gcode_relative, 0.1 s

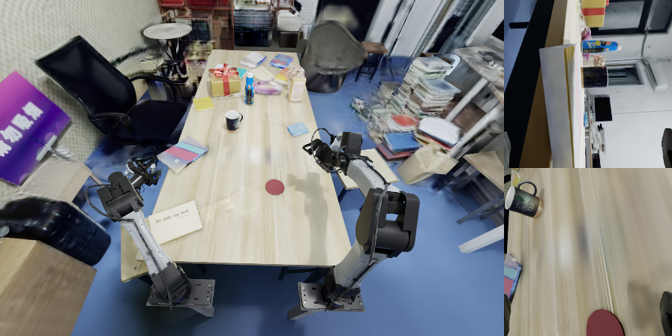R 486 -223 183, 70 45 -56, -11 -71 -70, 98. L 521 495 31, 88 -48 0, -1 -1 100, 98. Camera -113 34 802, 64 -1 -77, 2 -100 3

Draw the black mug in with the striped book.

T1 G91 G1 X0.0 Y0.0 Z0.0 A0.0 B0.0 C0.0 S98.2
T2 G91 G1 X0.1 Y0.2 Z-0.8 A-0.1 B-0.1 C0.1 S98.2
